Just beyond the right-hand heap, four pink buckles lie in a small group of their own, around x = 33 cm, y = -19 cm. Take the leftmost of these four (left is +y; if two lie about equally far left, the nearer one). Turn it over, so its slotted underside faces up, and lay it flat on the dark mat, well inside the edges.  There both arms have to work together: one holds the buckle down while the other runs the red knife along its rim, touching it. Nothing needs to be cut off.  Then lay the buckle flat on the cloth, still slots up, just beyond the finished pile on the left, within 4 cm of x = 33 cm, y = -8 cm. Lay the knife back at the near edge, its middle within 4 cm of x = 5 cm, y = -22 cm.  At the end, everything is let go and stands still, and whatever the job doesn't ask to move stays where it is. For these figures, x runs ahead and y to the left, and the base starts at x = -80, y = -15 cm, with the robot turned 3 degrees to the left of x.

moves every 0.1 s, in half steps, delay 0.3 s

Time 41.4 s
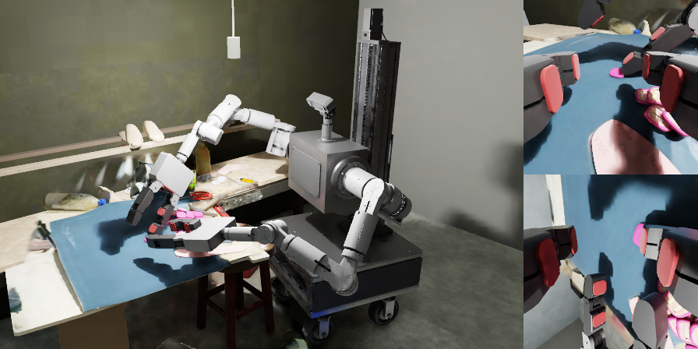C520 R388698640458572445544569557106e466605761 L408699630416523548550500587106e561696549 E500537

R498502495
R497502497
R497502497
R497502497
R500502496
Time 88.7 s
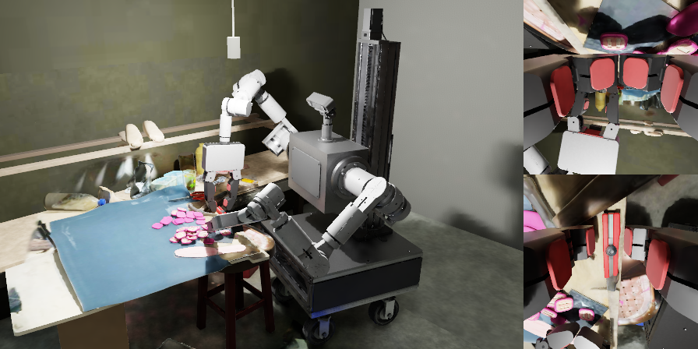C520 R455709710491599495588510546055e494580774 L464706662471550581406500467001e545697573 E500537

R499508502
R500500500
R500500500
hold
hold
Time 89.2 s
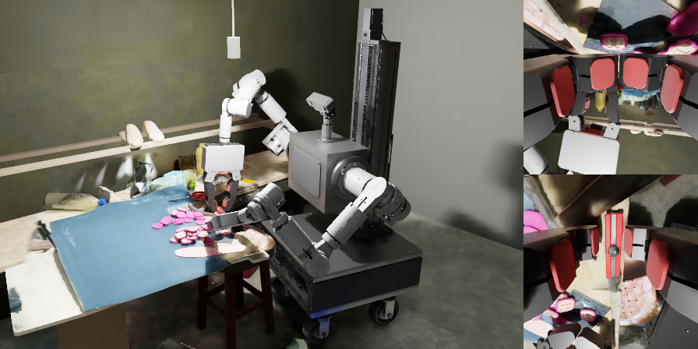C520 R454709709490599494588511546053e494580774 L464706662471550581406500467001e545697573 E500537

hold
R501502503499500502495
R500502504499500502495
R502500505
R501500503500500500507
R501500503
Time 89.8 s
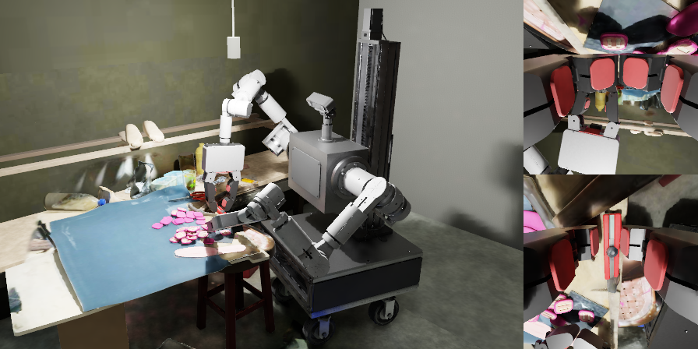C520 R454709710491599495588510547043e494580774 L464706662471550581406500467001e545697573 E500537

R502502505
R502502505500500500506
R500500504
R500500504
R502502505499500502510
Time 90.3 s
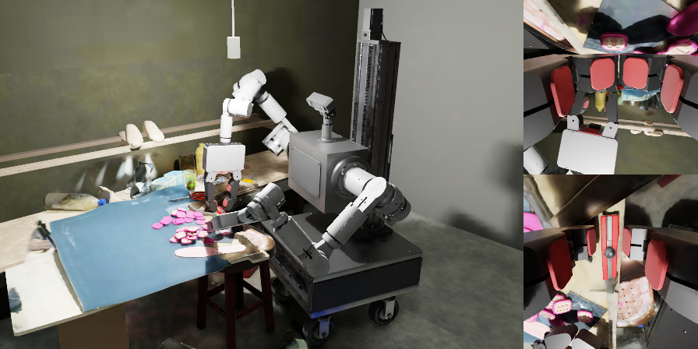C520 R455709711491599495588510547050e494579775 L464706662471550581406500467001e545697573 E500537

R502502505
hold
R499502502500500500508
R500506500
R500506500500500500505
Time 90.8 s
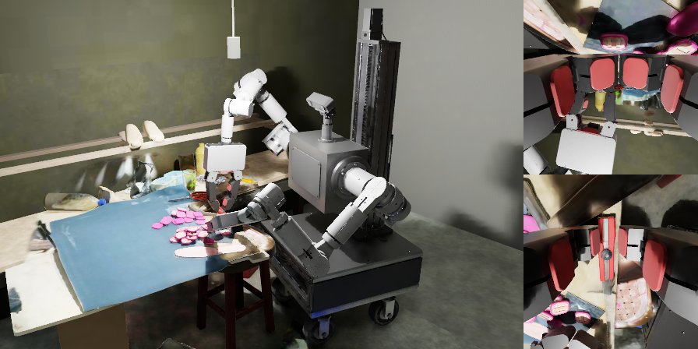C520 R455709712490599495588511547044e495579776 L464706662471550581406500467001e545697573 E500537

R500506500
R501506503
R499506502500500500507
R500506500
R500506500
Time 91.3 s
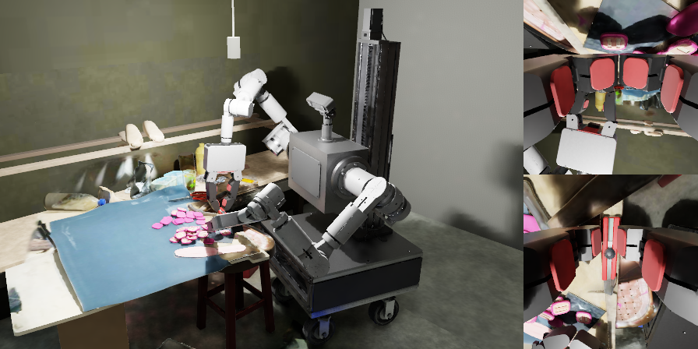C520 R455710712490599495588511547042e495579776 L464706662471550581406500467001e545697573 E500537

R499506502500500500508
R500504500
R500506500
R500506500500500500506
hold
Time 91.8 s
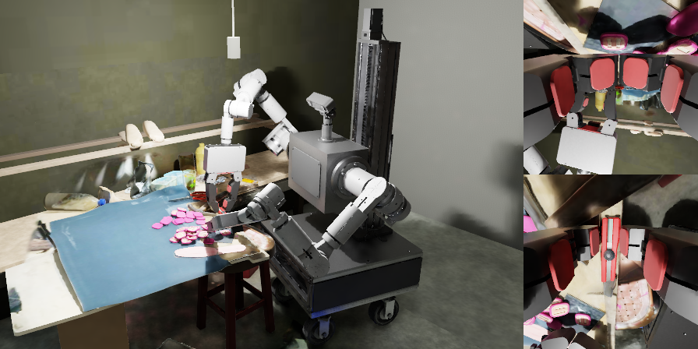C520 R455711712490599495588511547043e495579776 L464706662471550581406500467001e545697573 E500537

R499504502
R499506502500500500505
hold
R500504500
R500506500
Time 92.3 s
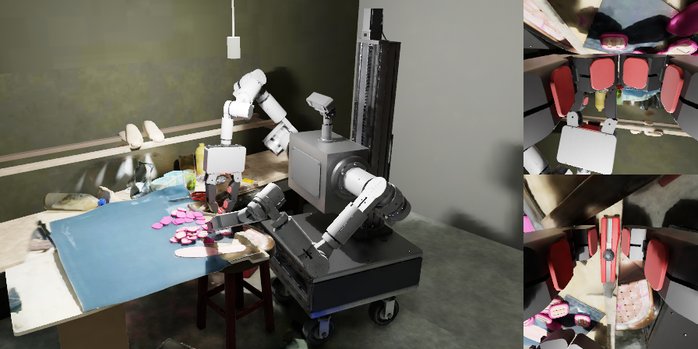C520 R455712712490599495588511547043e495579775 L464706662471550581406500467001e545697573 E500537

R502506501
R500500500
R500500500
R502500501
hold
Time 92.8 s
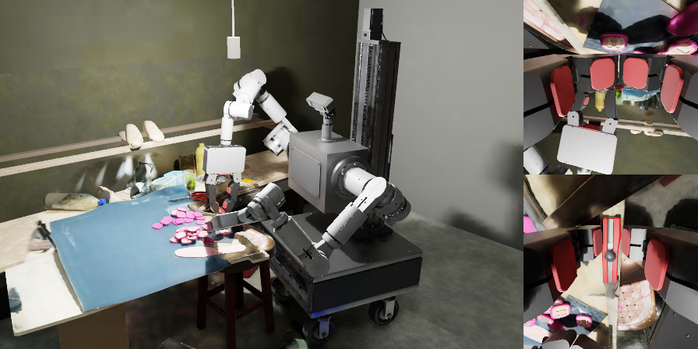C520 R454712712490599494588512546043e495579775 L464706662471550581406500467001e545697573 E500537

hold
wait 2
R502500501499500502495
R502502501498500504495
hold
R502502501498500504494
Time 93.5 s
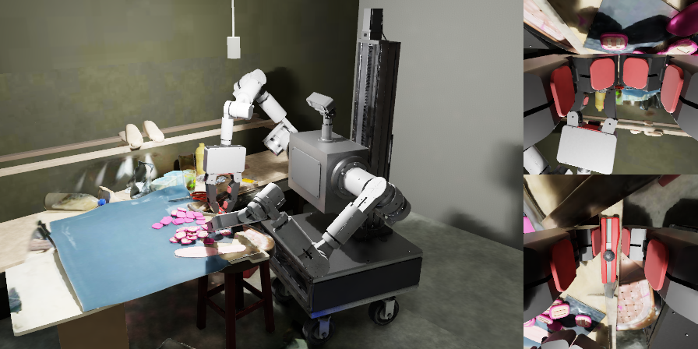C520 R455712712490599495588511546041e495579775 L464706662471550581406500467001e545697573 E500537

R502502501498502504490
R502504501497502503500
R502504501
R503502503498500504500
R503502503498500504490
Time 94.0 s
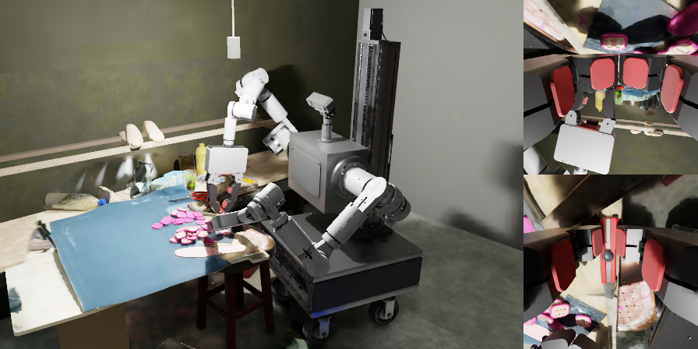C520 R455712712487599493588515545029e498578776 L464706662471550581406500467001e545697573 E500537

R504504502498500504492
R500502500499500502508
hold
hold
R502502501500500500510
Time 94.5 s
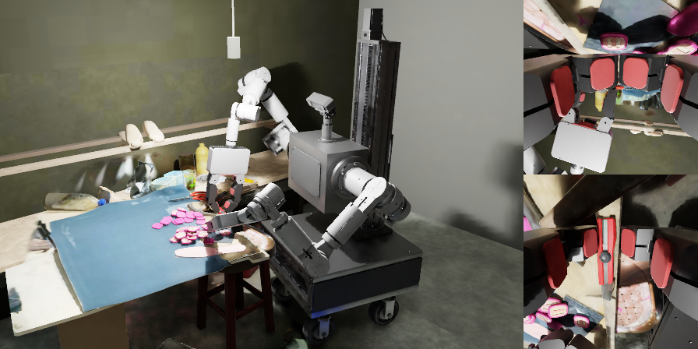C520 R456713712485598492587517545026e500577778 L464706662471550581406500467001e545697573 E500537

hold
hold
hold
R503494503500500500507
R500500500500500500508
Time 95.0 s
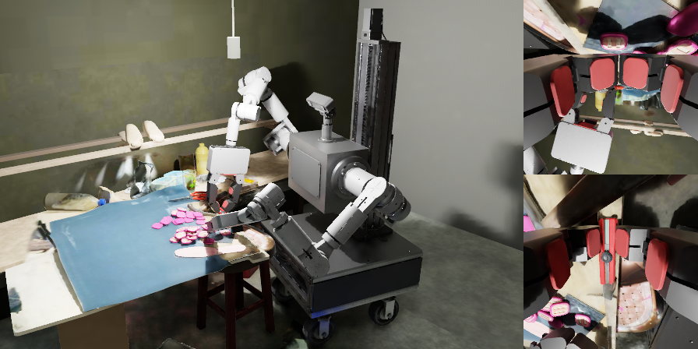C520 R455713712484598491587518546020e500577778 L464706662471550581406500467001e545697573 E500537

R500500500
R500498500
R502496501
hold
hold
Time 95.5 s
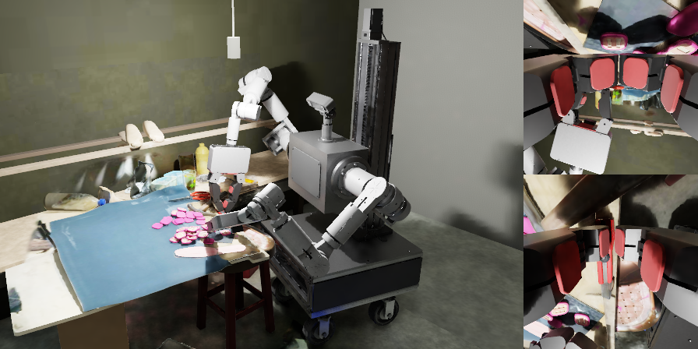C520 R456712713485598492587517545022e501576778 L464706662471550581406500467001e545697573 E500537

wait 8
R500496500
R500490500
R500486500500500500508
R500486500500500500508
R498492499501500498512
